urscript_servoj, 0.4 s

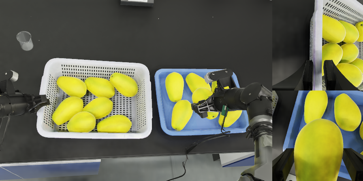R joints -23 84 -56 20 56 -51, 289 -355 148, 34 17 -92, 33 -94 -5, 66. L joints -6 87 -40 -59 35 34, 302 150 105, 39 -54 -75, -3 -82 57, 15. Camera -3 -1 859, 42 -17 -89, -6 -99 16
servoj([-0.4044, 1.4725, -0.9842, 0.3481, 0.9854, -0.8837]) # right
rq_move(82) # right
servoj([-0.1134, 1.5166, -0.6968, -1.0329, 0.6095, 0.5848]) # left
rq_move(216) # left

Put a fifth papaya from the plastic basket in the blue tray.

servoj([-0.6110, 1.5806, -0.8842, 0.5747, 0.8388, -1.6044]) # right
rq_move(128) # right
servoj([-0.1136, 1.5224, -0.6927, -1.0232, 0.6085, 0.5851]) # left
rq_move(255) # left
